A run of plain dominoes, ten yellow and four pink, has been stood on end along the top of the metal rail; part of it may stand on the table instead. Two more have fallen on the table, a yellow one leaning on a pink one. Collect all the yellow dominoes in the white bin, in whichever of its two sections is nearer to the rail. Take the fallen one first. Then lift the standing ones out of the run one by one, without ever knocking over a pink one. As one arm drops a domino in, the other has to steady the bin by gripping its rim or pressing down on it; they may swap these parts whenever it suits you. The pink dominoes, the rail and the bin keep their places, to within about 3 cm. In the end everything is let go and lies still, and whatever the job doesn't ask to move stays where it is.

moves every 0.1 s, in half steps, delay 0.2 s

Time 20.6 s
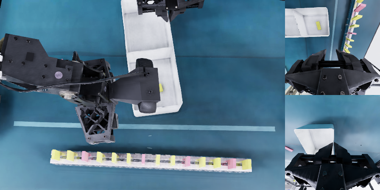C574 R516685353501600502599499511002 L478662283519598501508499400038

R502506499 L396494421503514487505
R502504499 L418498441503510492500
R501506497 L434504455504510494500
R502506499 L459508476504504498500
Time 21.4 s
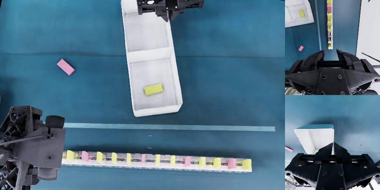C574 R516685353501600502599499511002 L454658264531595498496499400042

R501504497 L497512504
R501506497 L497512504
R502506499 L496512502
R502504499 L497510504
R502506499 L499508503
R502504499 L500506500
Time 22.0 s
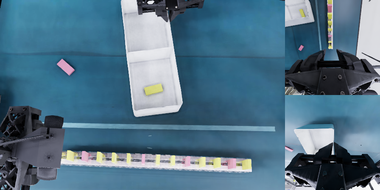C574 R516685353501600502599499511002 L454658264530595499497500400042

R502506499 L498504501
R502506499
R502504499
R501506497
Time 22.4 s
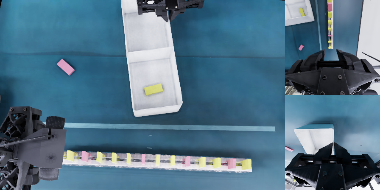C574 R516685353501600502599499511002 L454659264529596500497501400042

R502504499
R502506499
R502504499
R502504499 L501526502
R502506499 L501552506
R502506499 L500572509
R502506499 L500580509499498498500
R502506499 L502566508
R502506499 L501550506
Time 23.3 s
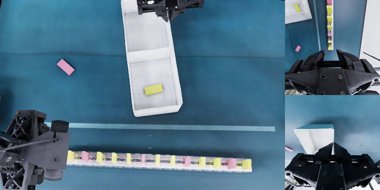C574 R516685353501600502599499511002 L453670265529596499496501400042

R502506499 L503528505
R502504499 L502512504
R502504499 L503502505
R502504499 L500500504
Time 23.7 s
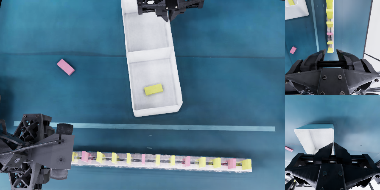C574 R516685353501600502599499511002 L453676265530596499496500400042

R502506499 L502500504
R502506499 L502500504
R502504499 L502500504
R501506497
R502506499
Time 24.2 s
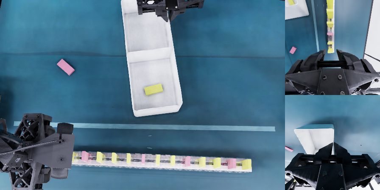C574 R516685353501600502599499511002 L453677265530596499497500400042

R502506499
R502504499
R502504499 L500498500500500500460
R502504499 L500498500500500500460
R502506499 L498500501500500500473
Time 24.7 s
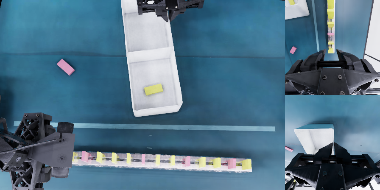C574 R516685353501600502599499511002 L453677265530595499497500400028

R502506499 L500500500500500500482
R502504499 L500500500500500500482
R501504497 L500498500500500500482
R501504497 L500472500
R502504499 L500444500
R502504499 L520404512498500501490
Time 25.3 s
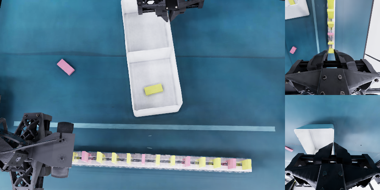C574 R516685353501600502599499511002 L453675266528596500498501400019

R501504497 L538382525
R502504499 L574414561499498507490
R501506497 L599454584497498513490
R502506499 L615484601498496517490
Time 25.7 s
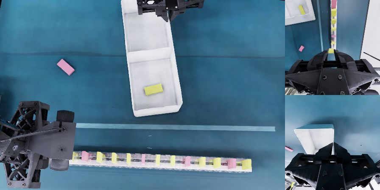C574 R516685353501600502599499511002 L458661271526596500496501400019

R502506499 L618494601498496517490
R502506499 L619494601498498514490
R502504499 L618494599498500514490
R501504497 L619494601498500514490
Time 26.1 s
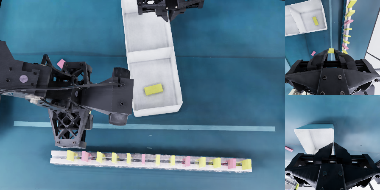C574 R516685353501600502599499511002 L478660290515599501498501400019

R502504499 L618496601498500514490
R502504499 L598520582499500512490
R501504497 L578546563500500509490
R501504497 L545572531
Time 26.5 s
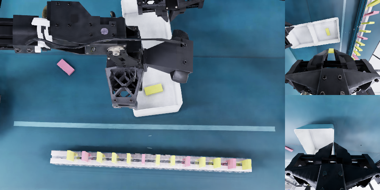C574 R516685353501600502599499511002 L497663308504600501498501400019

R502506499 L523586510500502500490
R502506499 L513586500500502500490
R501504497 L507584496
R502506499 L504560498
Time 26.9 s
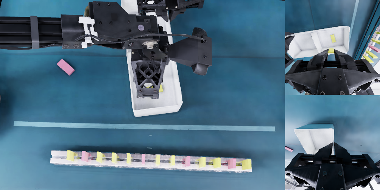C574 R516685353501600502599499511002 L502679312500600501499501400019

R501506497 L503538496
R502504499 L503512496
R501504497 L504500495
R502504499 L504492498
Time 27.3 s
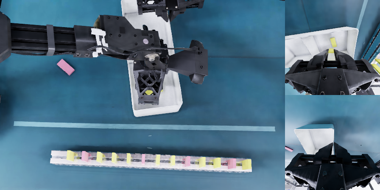C574 R516685353501600502599499511002 L502689312499600501499501400019

R502506499 L504490498
R501506497 L504490495
R502504499 L503490496
R501504497 L504490498
R501504497 L504490498
R501506497 L503490496
R502506499 L501492497
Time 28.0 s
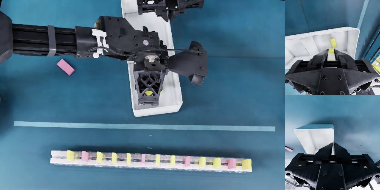C574 R516685353501600502599499511002 L502689312499600501498501400019

R502504499 L501492497
R501504497 L502492499
R502504499 L502494499
R502506499
R501506497
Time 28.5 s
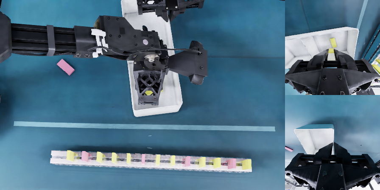C574 R516685353501600502599499511002 L503688312500600501498501400019

R501504497
R501506497
R502504499
R502506499
R502504499
R501506497
R502504499
R501504497 L500498500500500500515
R501504497 L500496500500500500515
R501504497 L502468499500500500512
R502504499 L502440499499500498500
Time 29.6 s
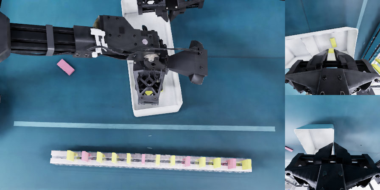C574 R516685353501600501599499511002 L502688312500600501498501400032

R501504497 L494400488501500493500
R501504497 L482372473501498488500
R501506497 L450394438500498482500
R501504497 L420432406499498480500
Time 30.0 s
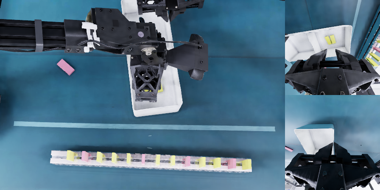C574 R516685353501600501599499511002 L501673310503600501498501400032

R501504497 L404466388500498482506
R501504497 L398482381500498482506
R501504497 L396490385500500482506
R501506497 L396492389501500484500
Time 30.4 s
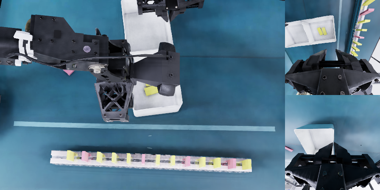C574 R516685353501600501599499511002 L485662292516599501500501400037

R502504499 L401498396502500486505
R502506499 L406502400502500486500
R501506497 L430532426502500490500
R502506499 L452560450
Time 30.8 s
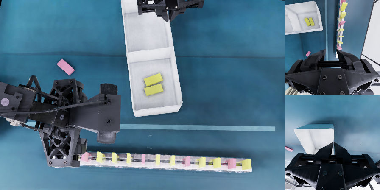C574 R516685353501600501599499511002 L467659272528596500502499400043

R501506497 L478584480
R502506499 L493594495
R501506497 L498584501505500504496
R501504497 L499570503505500504500
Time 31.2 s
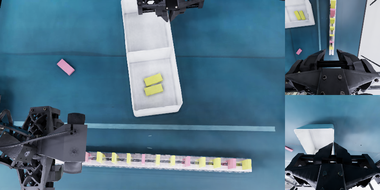C574 R516685353501600501599499511002 L462669265532595499501499400043

R501504497 L499548503503500505500
R502504499 L496534502503500505500
R501506497 L496524502504500507500
R501504497 L497522504504500507500
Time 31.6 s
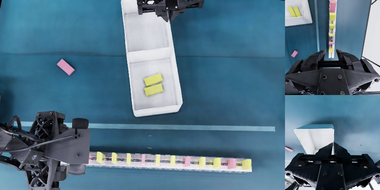C574 R516685353501600502599499511002 L462674265532595499501499400040

R501504497 L497522504504500507500
R501504497 L497522504504498507500
R501506497 L499516503
R501504497 L499508503
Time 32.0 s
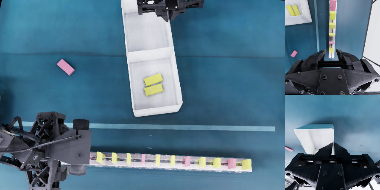C574 R516685353501600501599499511002 L461676265530595500501500400040

R501504497
R502504499
R501504497
R502504499 L502500499500500500460
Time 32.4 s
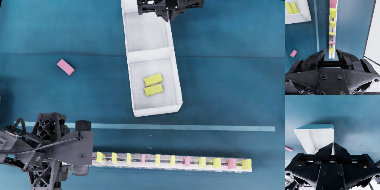C574 R516685353501600501599499511002 L461677266529596501501500400040

R501504497 L502500499500500500460
R502504499 L502498499500500500475
R502504499 L502498499500500500482
R501504497 L502498499500500500482
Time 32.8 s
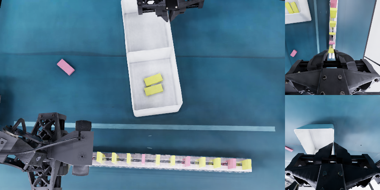C574 R516685353501600501599499511002 L461677266529596501501500400019

R501504497 L502498499499500498482
R501506497 L502468499
R501504497 L500440500
R501504497 L519404515499500503490
R501506497 L537384533498500505490
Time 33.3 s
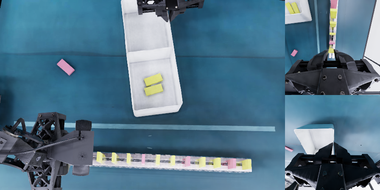C574 R516685353501600501599499511002 L461673266528596501502501400019

R501504497 L571418569498498510490
R502506499 L597458596498498514490
R501504497 L611490611498496519490
R501504497 L615498614498496521490
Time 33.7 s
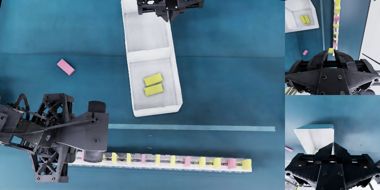C574 R516685353501600501599499511002 L472659275523597501500501400019

R501504497 L616498611498496521490
R502504499 L613498610498498521490
R501504497 L596522595498498517490
R501504497 L581544578498500514490
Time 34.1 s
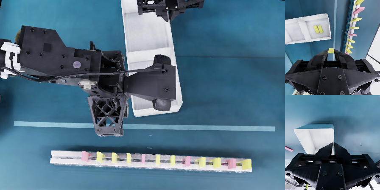C574 R516685353501600501599499511002 L493660295508600501501501400019

R499504498 L548574545500500509490
R501506497 L523590519
R502506499 L510594506500500500490
R501504497 L501592502
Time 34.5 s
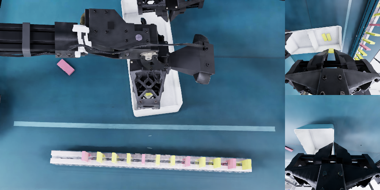C574 R516685353501600501599499511002 L503675305501600501502501400019

R501504497 L496570500
R501506497 L496544500498502501490
R502504499 L496518500
R501504497 L496504500
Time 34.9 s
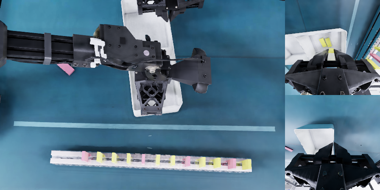C574 R516685353501600501599499511002 L504687305500600501502501400019

R502504499 L496496500
R501506497 L496494500
R501504497 L496494500
R501506497 L496494500
R501504497 L496494502
R501504497 L499490503
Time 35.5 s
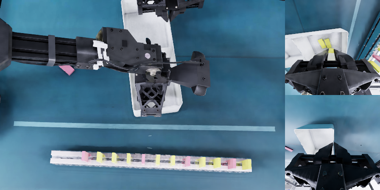C574 R516685353501600501599499511002 L503689305499600500501500400019

R502504499 L501492502
R501506497 L503490501
R501504497 L503492501
R501504497 L503492501
R502504499 L500496500
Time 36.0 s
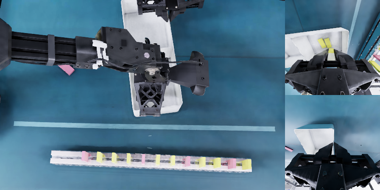C574 R516685353501600501599499511002 L503689305499600500501500400019

R502506499
R501504497
R501504497
R501506497
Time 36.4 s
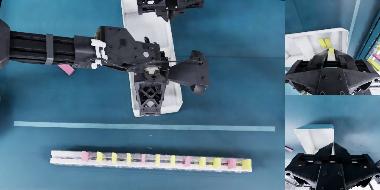C574 R516685353501600501599499511002 L503688305500600500501500400019

R501506497
R502504499
R501504497
R501504497
R501504497
R501504497
R501504497 L500498500500500500515
R499504498 L500496500500500500515
R501506497 L500468500502500499512
R501504497 L500442500501500497500
R501504497 L494400485500502491500
R501504497 L488372468501504488500
